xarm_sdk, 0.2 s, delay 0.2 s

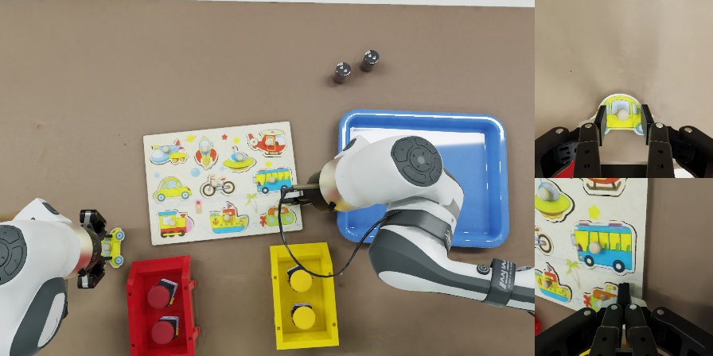R 498 -65 19, -6 42 -90, 9 -90 -43, 2. L 405 299 18, 1 0 -100, 100 2 1, 39. Camera 423 -11 867, 14 0 -99, 0 -100 1
right.set_servo_cartesian([497.8, -64.7, 19.3, -154.7, 0.8, 6.4])
right.set_gripper_position(17)
left.set_servo_cartesian([405.2, 299.1, 18.5, 179.5, 0.2, 90.9])
left.set_gripper_position(376)

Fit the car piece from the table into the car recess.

right.set_servo_cartesian([498.5, -64.7, 5.4, -155.1, 0.0, 6.4])
right.set_gripper_position(11)
left.set_servo_cartesian([404.7, 299.2, 18.5, 179.7, 0.2, 90.9])
left.set_gripper_position(0)
